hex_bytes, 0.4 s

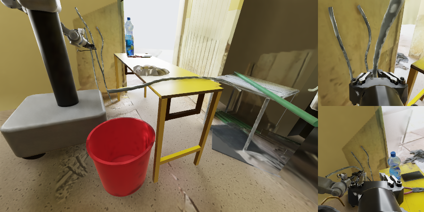R -293 -188 1121, -45 51 73, 89 26 37, 41. L -612 168 1403, 11 36 93, 99 1 -12, 13. Camera 199, 4 47 88, 100 -7 0

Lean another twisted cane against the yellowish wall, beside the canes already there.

6C38A369A7F072866787862C6C988887A69C75DFFF
